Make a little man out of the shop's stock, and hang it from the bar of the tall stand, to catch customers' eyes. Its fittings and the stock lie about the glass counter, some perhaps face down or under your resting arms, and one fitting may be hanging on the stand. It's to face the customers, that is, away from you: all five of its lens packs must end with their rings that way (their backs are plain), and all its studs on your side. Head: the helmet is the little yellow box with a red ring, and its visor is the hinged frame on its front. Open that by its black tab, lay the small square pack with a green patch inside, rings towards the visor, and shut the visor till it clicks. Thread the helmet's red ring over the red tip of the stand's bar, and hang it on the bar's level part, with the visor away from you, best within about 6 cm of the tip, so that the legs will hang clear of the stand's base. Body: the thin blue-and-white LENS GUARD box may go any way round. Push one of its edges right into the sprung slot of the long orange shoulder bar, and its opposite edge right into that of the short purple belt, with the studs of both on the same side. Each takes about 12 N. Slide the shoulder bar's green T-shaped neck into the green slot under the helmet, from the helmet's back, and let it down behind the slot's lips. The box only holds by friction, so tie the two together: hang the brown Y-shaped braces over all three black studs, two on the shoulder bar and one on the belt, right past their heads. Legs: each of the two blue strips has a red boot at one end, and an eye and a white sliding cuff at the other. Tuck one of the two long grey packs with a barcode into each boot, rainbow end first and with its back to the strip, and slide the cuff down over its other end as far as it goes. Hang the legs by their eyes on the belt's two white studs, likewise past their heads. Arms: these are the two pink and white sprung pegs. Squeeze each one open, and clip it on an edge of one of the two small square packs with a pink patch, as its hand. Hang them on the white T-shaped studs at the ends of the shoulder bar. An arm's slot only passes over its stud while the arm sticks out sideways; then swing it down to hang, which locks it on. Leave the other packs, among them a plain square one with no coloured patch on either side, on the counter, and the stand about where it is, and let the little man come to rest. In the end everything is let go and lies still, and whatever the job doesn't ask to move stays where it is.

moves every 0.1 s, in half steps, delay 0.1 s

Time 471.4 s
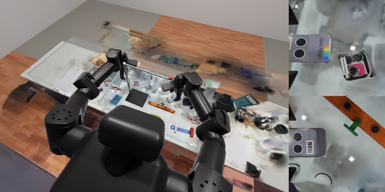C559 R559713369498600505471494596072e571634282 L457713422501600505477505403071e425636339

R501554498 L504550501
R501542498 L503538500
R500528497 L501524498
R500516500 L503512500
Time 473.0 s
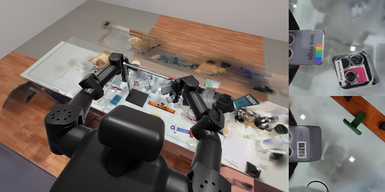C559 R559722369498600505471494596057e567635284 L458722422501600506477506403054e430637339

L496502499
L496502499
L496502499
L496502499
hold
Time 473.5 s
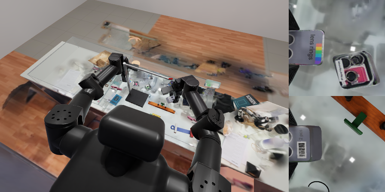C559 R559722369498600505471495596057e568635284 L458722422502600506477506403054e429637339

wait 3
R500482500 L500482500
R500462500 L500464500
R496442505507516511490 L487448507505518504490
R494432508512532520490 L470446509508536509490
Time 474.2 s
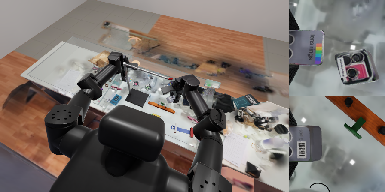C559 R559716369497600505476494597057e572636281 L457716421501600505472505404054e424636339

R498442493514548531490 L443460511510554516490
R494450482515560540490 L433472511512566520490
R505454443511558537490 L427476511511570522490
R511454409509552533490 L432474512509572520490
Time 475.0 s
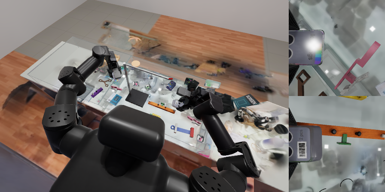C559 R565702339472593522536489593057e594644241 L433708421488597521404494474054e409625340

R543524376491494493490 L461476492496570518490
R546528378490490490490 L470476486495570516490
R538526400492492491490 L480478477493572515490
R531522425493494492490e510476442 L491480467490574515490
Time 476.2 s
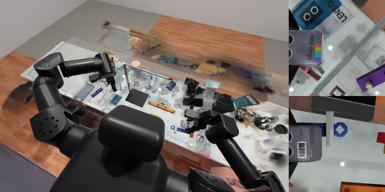C559 R575710309478597511529496596057e601636218 L443707382505600504478497598054e391607336

R501494506 L573502395490554484490
R501494506 L576502394491552483490
R501494506 L572502399494546482490
R501494506 L569504404495542483490
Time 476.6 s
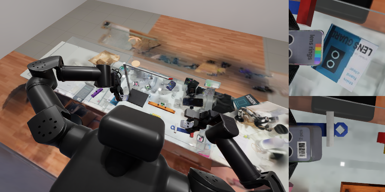C559 R575710309478597511529496596057e601636218 L458709360517598493515504599054e387606333

R501494506 L549504432496530489490
R501496506 L530504452498520493490
R500498503 L516500480500510497490
L506498492
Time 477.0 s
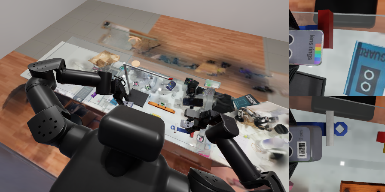C559 R575709309478597511529495596057e601636218 L465709349522597489531504595054e387607333

hold
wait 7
R494502495 L503502492
R487504487 L507504485
R473508473 L515508466501498498490
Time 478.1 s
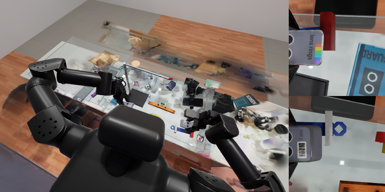C559 R574710309478597512529495596057e601636217 L466709348521597489531504595054e388607333

R463512463499502502490 L521510451
R471522472 L518518455
R487528484 L512524472
R498530493 L504530485
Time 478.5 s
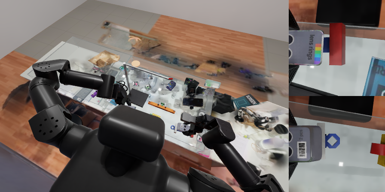C559 R569713304477597512530495595057e601636214 L470712341522597490530503595054e389609334

R501530496 L499532494
R507524495 L492528501
R511516493 L485520503
R513514493498500493490 L481512505
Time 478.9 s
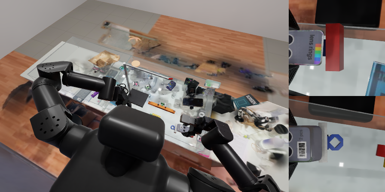C559 R570717304477597512529495596057e600637214 L469717340522597489531504595054e390611334

R518512494497500485490 L478508505
R508512493492500481490 L479508507502498507490
R504510495492500478490 L481508508504498511490
R496508499494498482490 L492510504505500517490
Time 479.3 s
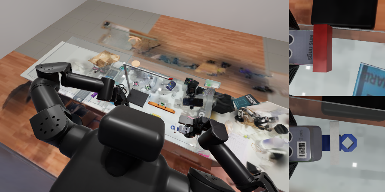C559 R574720302492599508529494595057e599639217 L465719341518598490529504595054e391611335

R496508499494498485490 L498512503507500523490
R497504500496500492490 L504512501507502521490
R493502499 L508512499506502515490
L504508498502500507490
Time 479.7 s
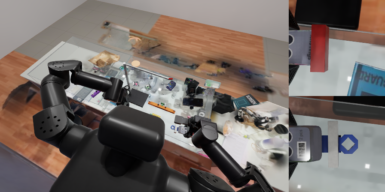C559 R574721302499600506529495596057e598641220 L464720342503600495528504596054e400612340

L504504498
L501504498
L501504498
L501504498
L501504498
L501504498
L501504498
R500500500500500500518 L500502500500500500517
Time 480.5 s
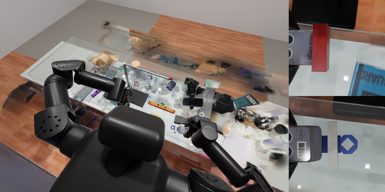C559 R574721302499600506529495596057e598641220 L464720342502600495528504596054e402613341

R500498500500500500518 L502500501500500500517
R500498500500500500514 L499500502500500500514
R502500501500500500505 L499500502500500500506
hold
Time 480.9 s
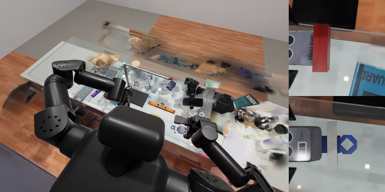C559 R574721302498600506529495596073e598641220 L465720342502600495529504596070e402613341

hold
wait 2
R500488500 L499488502
R498474499 L498474503
R486456504503500500500 L517456498497500490500
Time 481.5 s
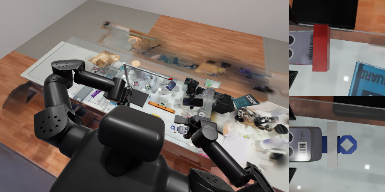C559 R573718302498600505528496596073e598641221 L464718342502600495529505596070e400612340

R473446509 L537446496496502479500
R433452523506498502493 L573454489491506460493
R400460536509498505493 L603464482487508446493
R382472542510498510486 L605484474484508449489
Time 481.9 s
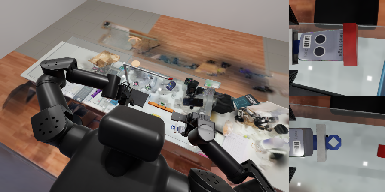C559 R562709306498600509529492595068e597644227 L480709338529595487535502594066e395610337

R385478549507500513486 L604502472483508454492
R388486551505504519486e465528579 L595514473487510462495
R388490557504506524486e460526573 L587520474489510468500
R394486556503510525486 L551516481492506484500
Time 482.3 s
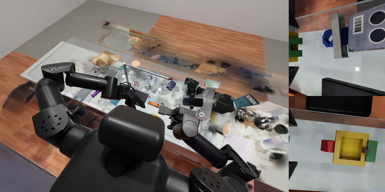C559 R539706316485598513533493594051e588652241 L502709333555580476542499591058e393614336

R389486553502512530486 L511512493
R404486544502512527486
R417490534500510526491
R455494518499506514495
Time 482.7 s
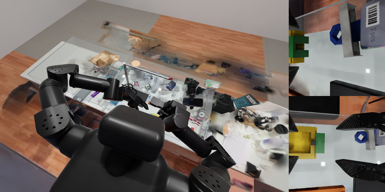C559 R518703325467593516541499591034e579658250 L503710333556579474543499591058e395617336

R489500504e496500505
hold
hold
hold
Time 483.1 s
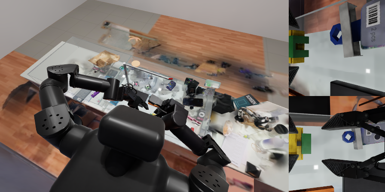C559 R517703326466593516542500591033e576659251 L503710333556579474543499590058e396617337

hold
R496516502 L509512495
R490532503 L516524490
R484540500 L521532483
R483540502 L524536483
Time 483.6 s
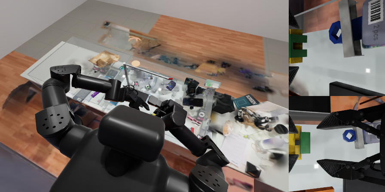C559 R516708327466593516542500591033e574661250 L506714332556579475542499591058e398619338

R488530503 L520532485
R492520501 L514524488
R497510500500500500492 L508514493
R497504500500500500492 L504508495
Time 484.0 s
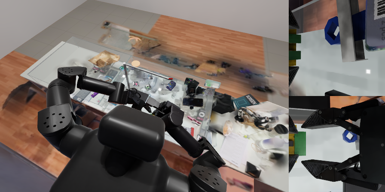C559 R514712327466593516542500591031e572663249 L509718329556579474542500591058e402622339

R498502499500500500484 L501504498500498500492
R498502499500500500484 L500502500500498500492
R500502500500500500486 L500502497500500500484
R500500500500500500491 L501500498500500500484
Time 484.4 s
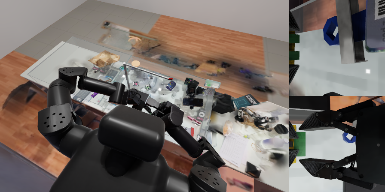C559 R514712327466593516542500591012e572663249 L509719329556579475542500591049e402622339

Re492506494 L501500498500500500484
Re492506494 L500500500500500500484
L500500500500500500484
L500500500500500500492
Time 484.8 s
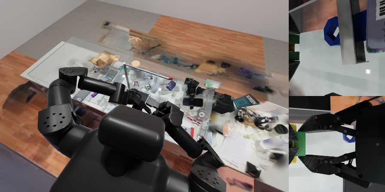C559 R514712327466593516542500591009e571664248 L509719329556579474542500591042e403622339

R501492498502500507500 L500500500500500500492
R502482497506500515500 L500500500500500500492
R515466491511502524500
R524456489515502530500
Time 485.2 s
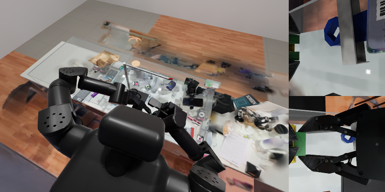C559 R515709327457588520542500591009e572665241 L510719329556579474542500591042e403622339

R536462483515502532500
R545470479514502534500
R553482475515502532500
R557492474514504531500
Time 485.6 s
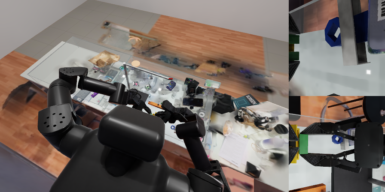C559 R521701323437572529541499591009e572667223 L510719329556579474542500591042e403622339

R557506474510504529500
R554516477509504527500
R536518483503504515518
R520516491499504502518
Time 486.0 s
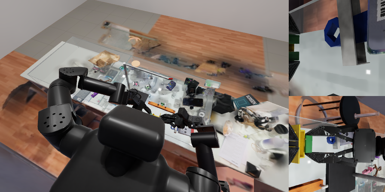C559 R530702319426557535542500591013e571667212 L510719329556579474542500591042e403622339

R504502498500500500514
R503500500500500500505
hold
hold
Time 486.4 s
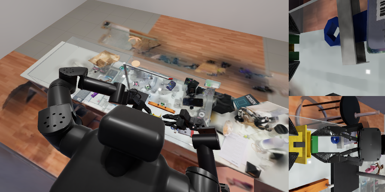C559 R531702319426557535542500591026e571666211 L510719329556579474542500591042e403622339

hold
R511490496 L500500500500500500516
R523482490 L500500500500500500516
R530480488 L498498499500500500513
R530480488 L498498499500500500505
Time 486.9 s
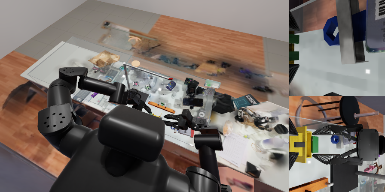C559 R534699317425557535542500591026e572666210 L509719330556579475542500591055e402622339

R516488492 L494488501
R507498498 L490480503
L478464511500498497500
L469450516
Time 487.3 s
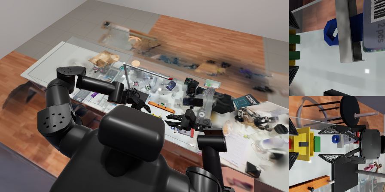C559 R536698317426557535542500591026e573665209 L506716331556579475541500591056e399620337

L477456545492470494513
L488466570487442490513
L486480576485432490509
L486484573483430492500
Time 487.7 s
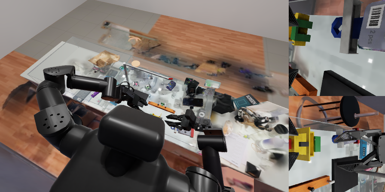C559 R536698317426557535542500591026e573665209 L503708343566574491508505600068e390618333

L490486574482430496500
L493488573483432499500
L498490570486432502500
L501492567488430503500
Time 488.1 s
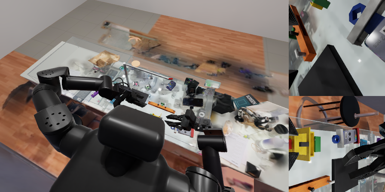C559 R536698316426557535542500591026e573665209 L501706360565574518456516588068e388620331

L510496559488432506500e527534508
L515502555489432507500e540544514
L521506547491432508500
L523510541493434512500
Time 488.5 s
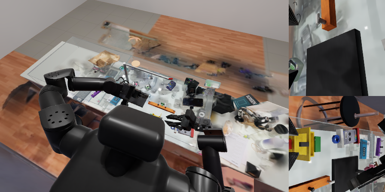C559 R536698316426557535542500591026e573665209 L500705375542579544416516552068e396626334

L532510540497434510500
L536512539500434510500
L538518533500434513500
L541518532501434511500e642562495
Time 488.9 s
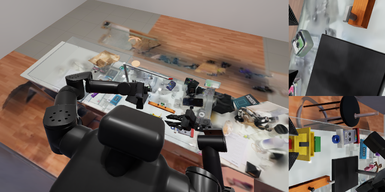C559 R536698316426557535542500591026e573665209 L503707387506581558400506502068e416636336

L545518530505434509500e653554484
L542524528507432511500
L539516518507450508500
L535508510505468504500
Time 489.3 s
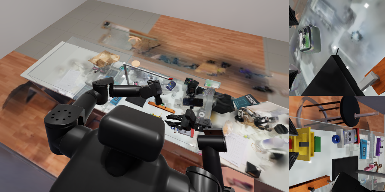C559 R536698316426557535542500591026e573665209 L508711394473577557410500457068e442643334

L519504505503484502500
L512500497
L505498497
L504498498
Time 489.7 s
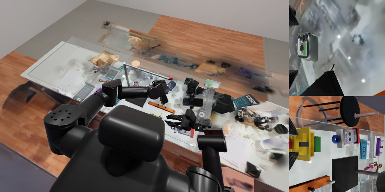C559 R536698316426557535542500591026e573665209 L510711395468576556413499451068e452644332

L504498498
L504498498
L504498498
L504500498
L504500498
L504500498
L505500497
L505500497
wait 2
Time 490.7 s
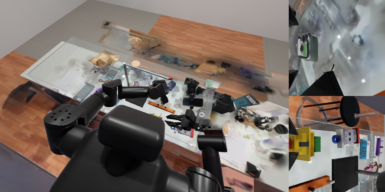C559 R536698316426557535542500591026e573665209 L510711395468576556413500451068e452644331

hold
L497514508
L491528518
L485538522497502500500
L484540520
L486528514
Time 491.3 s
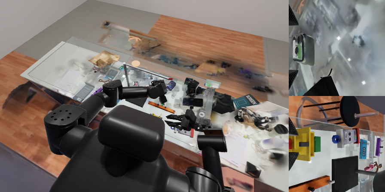C559 R536698316426557535542500591026e573665209 L508717400469576557412500452068e452644331

L491520508
L498512503
L499510502
L500506500498500499494
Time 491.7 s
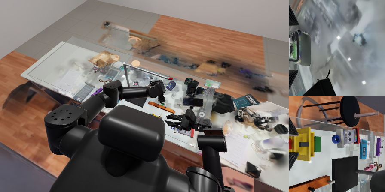C559 R536698316426557535542500591026e573665209 L507719402469576556412500452068e453645330

L500504497498500499494
L500504497498500499488
L498504499500500500488e502494504
L498504499500498500488e502494504
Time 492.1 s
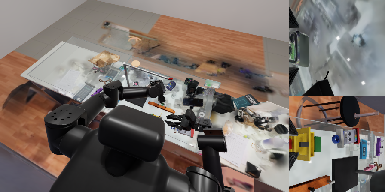C559 R536698316426557535542500591026e573665209 L507720401469577556413500451057e453645330

L498498503502500501488
L500500500500500500488
L500500500500500500494
L500500500498500499494
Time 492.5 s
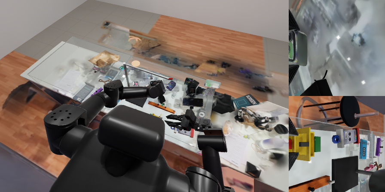C559 R536698316426557535542500591026e573665209 L507720401469576556413500451053e453644331

L500480500498500499494
L500462500500500500504
L504450488500518500500
L508448473500536500500
